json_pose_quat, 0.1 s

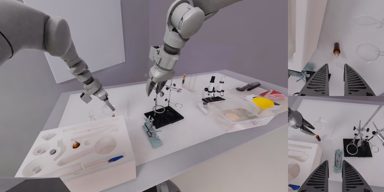R 279 -21 362, 40 19 -90, 45 -89 1, 44. L 426 252 166, 26 -32 -91, 78 62 0, 49. Base. Camera -236 23 636, 87 0 -50, 0 -100 0
{"right": {"position": [0.279, -0.021, 0.362], "rotation": [0.050, -0.948, -0.224, -0.221], "gripper": 0.044}, "left": {"position": [0.426, 0.252, 0.166], "rotation": [0.190, 0.425, 0.880, -0.093], "gripper": 0.049}, "base": [0.000, 0.000, 0.000]}

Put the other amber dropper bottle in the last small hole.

{"right": {"rotation": [0.049, -0.948, -0.224, -0.221]}, "left": {"position": [0.429, 0.250, 0.155], "rotation": [0.191, 0.426, 0.880, -0.093]}}
